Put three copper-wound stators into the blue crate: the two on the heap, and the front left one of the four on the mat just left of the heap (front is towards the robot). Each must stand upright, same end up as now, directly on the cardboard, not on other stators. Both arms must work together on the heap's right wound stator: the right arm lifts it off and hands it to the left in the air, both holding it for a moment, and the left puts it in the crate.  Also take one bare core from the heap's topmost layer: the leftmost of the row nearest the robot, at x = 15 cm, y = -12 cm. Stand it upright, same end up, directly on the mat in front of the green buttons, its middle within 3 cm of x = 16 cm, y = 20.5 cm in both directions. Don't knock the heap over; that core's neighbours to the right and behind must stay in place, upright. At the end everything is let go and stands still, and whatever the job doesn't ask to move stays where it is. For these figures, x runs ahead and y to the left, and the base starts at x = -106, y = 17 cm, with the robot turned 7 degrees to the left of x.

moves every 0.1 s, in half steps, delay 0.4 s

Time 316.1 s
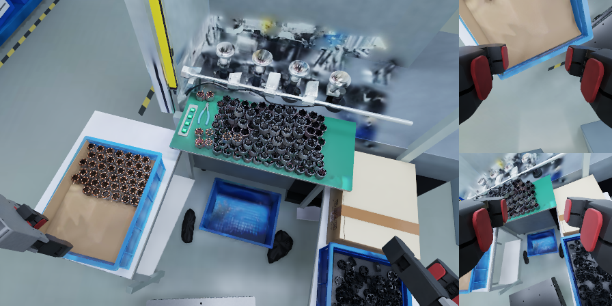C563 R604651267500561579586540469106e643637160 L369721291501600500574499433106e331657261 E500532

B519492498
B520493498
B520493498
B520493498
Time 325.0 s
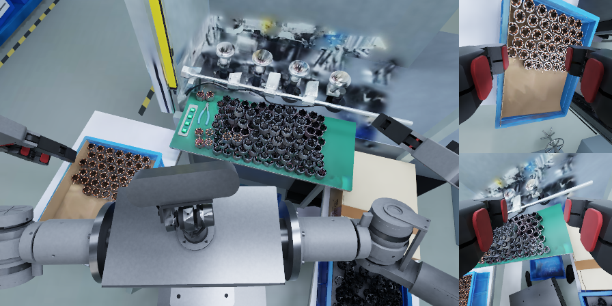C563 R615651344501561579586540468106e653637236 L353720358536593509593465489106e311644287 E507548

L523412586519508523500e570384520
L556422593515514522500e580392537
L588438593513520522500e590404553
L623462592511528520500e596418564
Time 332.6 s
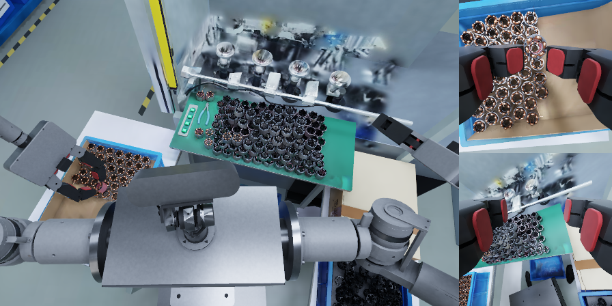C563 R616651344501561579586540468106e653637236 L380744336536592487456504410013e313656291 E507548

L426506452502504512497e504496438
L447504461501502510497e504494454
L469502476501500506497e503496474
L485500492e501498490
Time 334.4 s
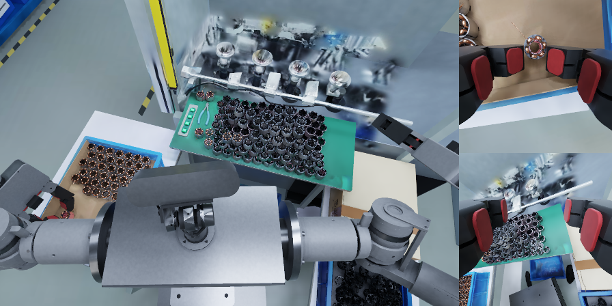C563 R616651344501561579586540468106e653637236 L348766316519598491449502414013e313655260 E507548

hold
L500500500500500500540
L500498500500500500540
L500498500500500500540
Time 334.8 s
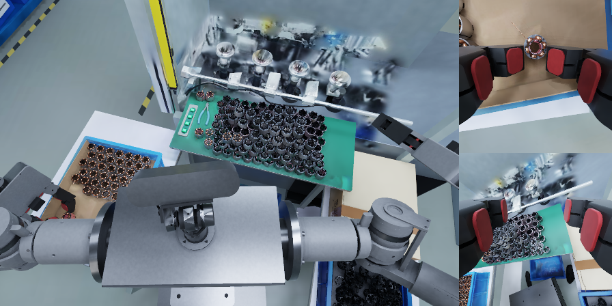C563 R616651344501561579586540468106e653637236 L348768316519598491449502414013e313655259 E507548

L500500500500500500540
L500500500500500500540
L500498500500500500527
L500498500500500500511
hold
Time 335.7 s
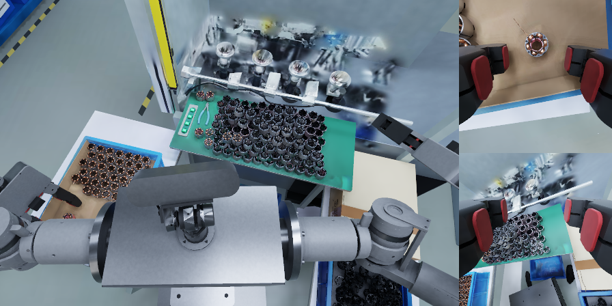C563 R616651344501561579586540468106e653637236 L347768316519598491449502414106e313655259 E507548

L501428506e498510514
L502414502e498512518
L501420496e498510516
L501444494e498506514
L501476496e499502508
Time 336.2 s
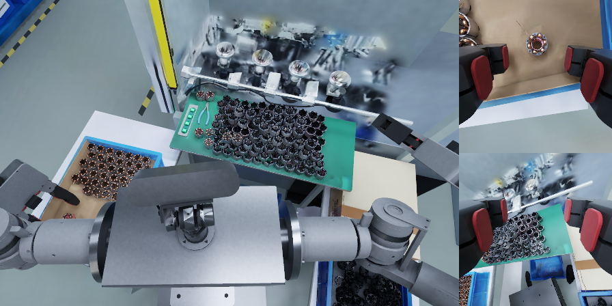C563 R616651344501561579586540468106e653637236 L347762317518598491449502414106e313656260 E507548

L500496498
hold
hold
hold
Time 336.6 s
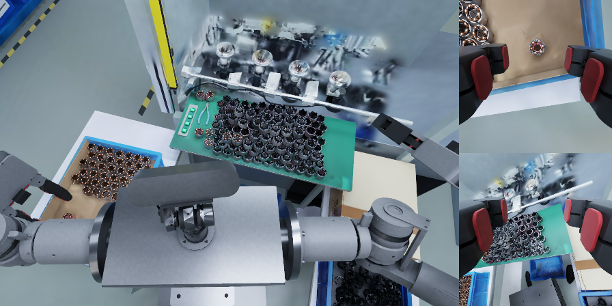C563 R616651344501561579586540468106e653637236 L347749316519598492449502414106e312658262 E507548

L503498506e499500510
L513496522500498498500e497500522
L529494542503496496500e495502534
L546490565505492493500e495502548
L561484585505490491500e496500562
L577476599506488489500e497496578
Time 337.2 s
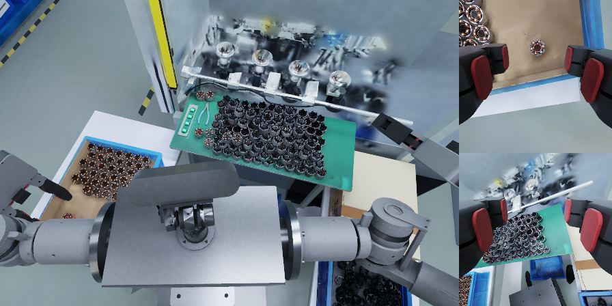C563 R616651344501561579586540468106e653637236 L348749317519598491449502414106e312658263 E507548

L594468610506486487500e504492589
L609460616506486487500e510488600
L623450618504484486500e519478610
L637440616502482484500e529470613
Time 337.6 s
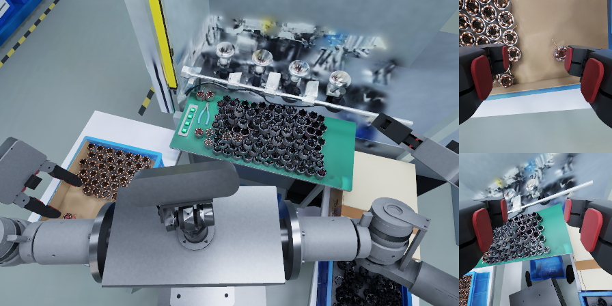C563 R615651344501561579586540468106e653637237 L358746331524597495455507411106e311658275 E507548

L648432611500482484500e541460615
L659426603498480486500e555450617
L669420592498480488500e567440612
L677418577495480489500e582430606
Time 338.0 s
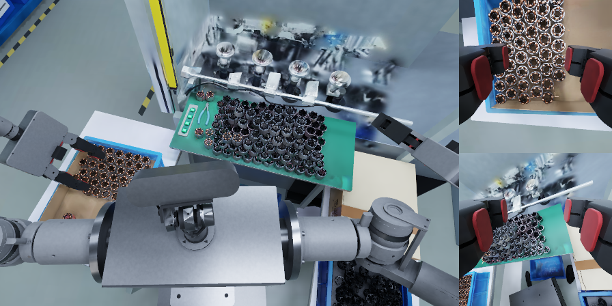C563 R615651344501561579586540468106e653637237 L381737355534594502468514406106e314654296 E507548

L681418563493478491500e596424596
L685422550493476491500e606420581
L685428536495476493500e614418564
L681434521495476495500e622416549
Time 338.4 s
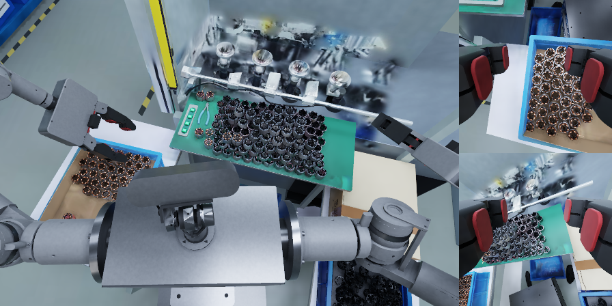C563 R615651344501561579586540468106e653637237 L415722376543590507484515402106e326644319 E507548

L677442508495476495500e631418534
L670454499494474497500e633424518
L661464492494474497500e634432506
L652474485496476497500e628442493
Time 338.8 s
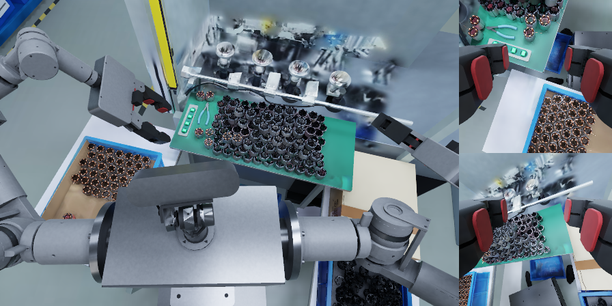C563 R615651344501561579586540468106e653637237 L453706386547588511503510401106e349627335 E507548

L640484481498476498500e624450483
L628492477498478498500e617460474
L614498477498480498500e605468470
L598504477500482498500e593476466
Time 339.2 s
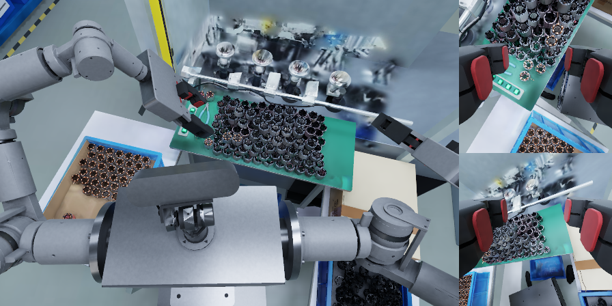C563 R616651344501561579586540468106e653637237 L488697386547587516522506403106e375613338 E507548

L584510479501484496500e579484467
L569510483501486496500e567490471
L555508485500488498500e556496475
L540506489500492500500e541498481
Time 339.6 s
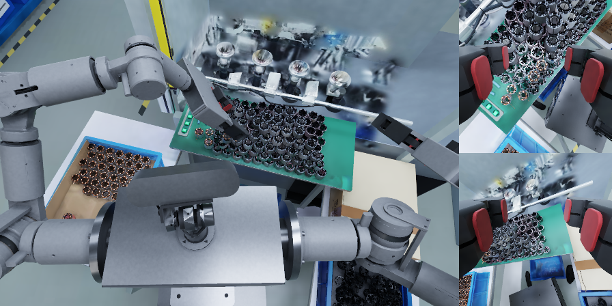C563 R616651344501561579586540468106e653637237 L513696381545586522538504407106e398605334 E507548

L521506495e524500489
L508502497e505498497
hold
hold
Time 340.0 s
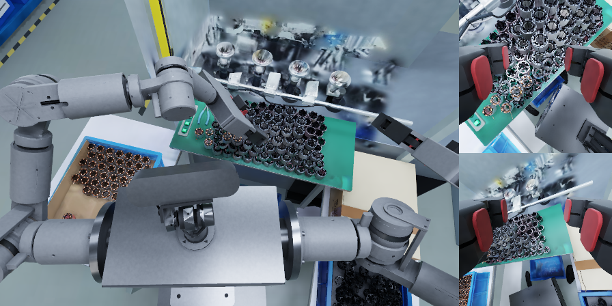C563 R616651344501561579586540468106e653637237 L526697378545585527546503411106e411603328 E507548

hold
hold
L511522510e509510505
L533564525e532534517
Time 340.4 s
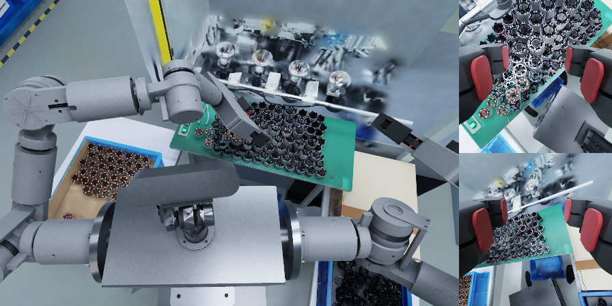C563 R616651344501561579586540468106e653637237 L529698378545585527547503412106e415604327 E507548

L537574525e536542517
L521540511e517522510
L504510499
hold
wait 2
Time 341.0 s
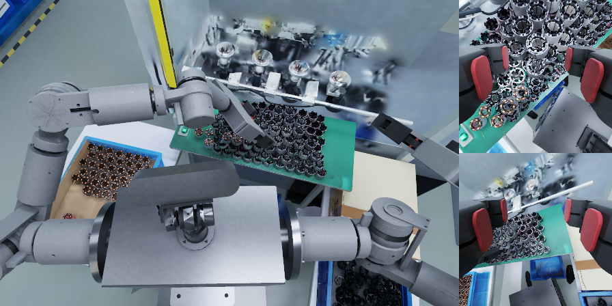C563 R616651344501561579586540468106e653637237 L533709381544586527548503412106e420609329 E507548

hold
L502500502e498500502
L504502503e500502502
L504502503e500502502
Le498500500
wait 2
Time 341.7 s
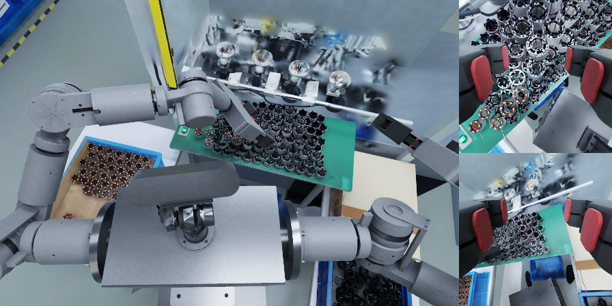C563 R616651344501561579586540468106e653637237 L534708382544585527548503412106e420610329 E507548

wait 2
L500498500500502498492
L500498500502502498492
L500498500500500500484
L500500500500500500484
L500500500500500500484
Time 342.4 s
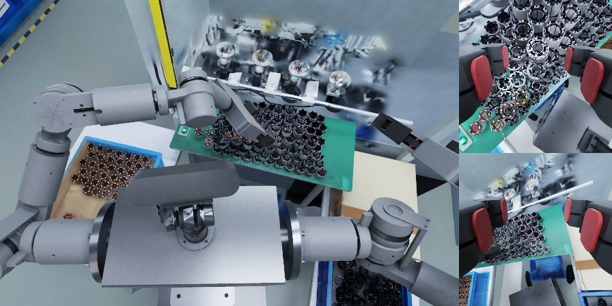C563 R616651344501561579586540468106e653637237 L535708382545585527547503412097e421610330 E507548

L500500500500500500484
L500498500500500500484
L500498500500500500484
L500500500500500500484
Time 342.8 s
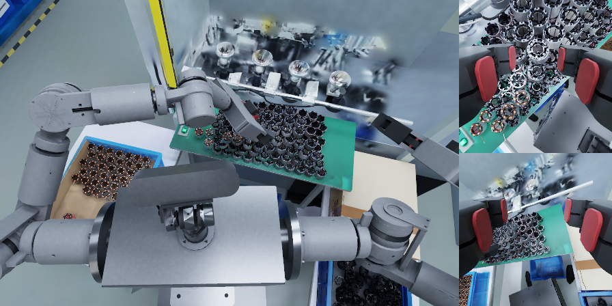C563 R616651344501561579586540468106e653637237 L535708382545585527547503412065e420610330 E507548

L500500502500500500484
L500500500500500500487
L500500500500500500492
hold
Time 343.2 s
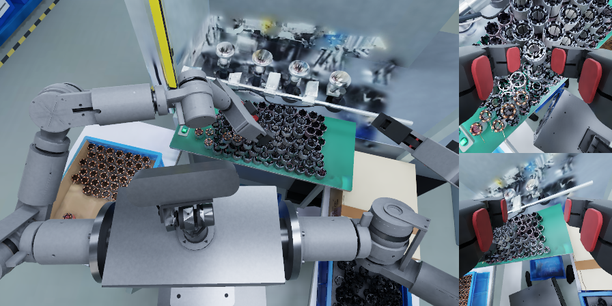C563 R616651344501561579586540468106e653637237 L535708382545585527547503412034e420610330 E507548

hold
L494474497e495490495
L483424490e484472486
L480414487e482468483
